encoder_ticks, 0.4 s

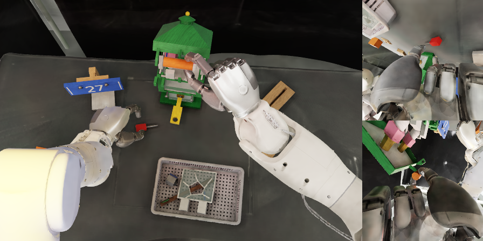R joints 71 -39 6 85 -118 -45 -10, 567 2 307, 63 72 -30, -49 7 -87, 19, tips -46 -79 197, -44 -106 196, -25 -77 96, -5 -80 91, 13 -87 82. L joints 111 0 -91 89 15 -49 27, 510 136 53, 18 -41 -89, 97 25 8, 36, tips -47 73 197, -46 117 197, -25 77 98, -4 79 93, 14 85 83. Camera 237 13 950, 30 0 -95, 1 -100 0
2853,1603,2119,3018,706,1531,1935,19,-46,-79,197,-44,-106,196,-25,-77,96,-5,-80,91,13,-87,82,3308,2045,1014,3062,2222,1496,2359,36,-47,73,197,-46,117,197,-25,77,98,-4,79,93,14,85,83

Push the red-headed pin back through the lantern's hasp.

2824,1603,2111,3021,674,1509,1914,0,-46,-79,197,-44,-106,196,-25,-77,96,-5,-80,91,13,-87,82,3308,2045,1014,3062,2222,1496,2359,38,-47,73,196,-45,117,196,-25,77,98,-4,79,93,14,85,83
